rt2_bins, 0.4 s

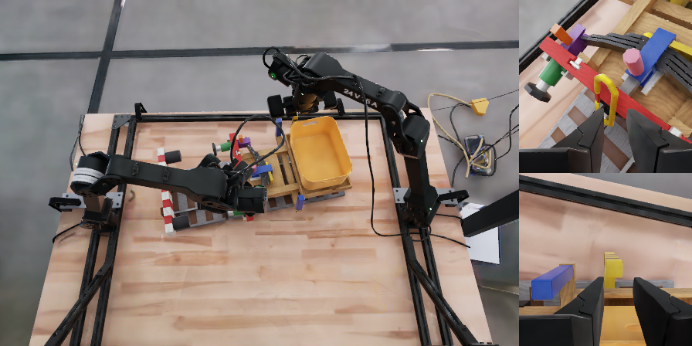R 280 -117 168, 25 6 -97, 20 -98 -1, 19. L 76 60 163, 66 -15 -74, -56 -75 -35, 15. Camera -315 -10 1017, 43 1 -90, -1 -100 -1

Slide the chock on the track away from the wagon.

0 132 131 114 128 128 128 139 128 128 128 128 128 128 209
